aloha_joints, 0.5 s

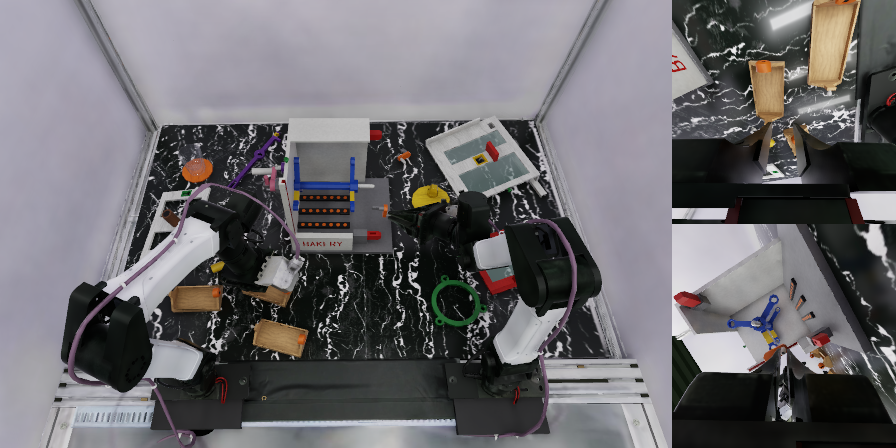R joints 8 101 31 43 -38 96, 356 -118 104, 61 71 -35, -51 1 -86, 8. L joints -25 78 56 -67 16 84, 194 208 102, -9 -27 -96, -95 32 0, 32. Camera -183 11 959, 52 1 -86, 0 -100 -1
[-0.432, 1.354, 0.970, -1.161, 0.285, 1.472, 0.38, 0.142, 1.759, 0.547, 0.746, -0.661, 1.680, 0.09]

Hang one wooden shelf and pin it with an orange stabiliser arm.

[-0.453, 1.390, 0.958, -1.133, 0.248, 1.527, 0.37, 0.142, 1.759, 0.547, 0.746, -0.661, 1.680, 0.00]
